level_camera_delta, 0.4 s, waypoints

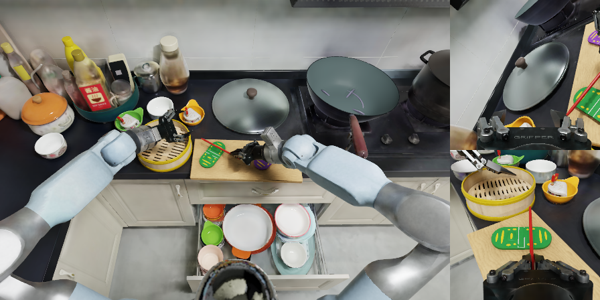R 26 828 569, -64 64 42, 54 0 84, 6. L -131 731 644, 56 42 71, 33 68 -66, 73. Camera 891, 0 82 58, 100 0 0

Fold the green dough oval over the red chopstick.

R500501499499500500494 L504503496446461433501
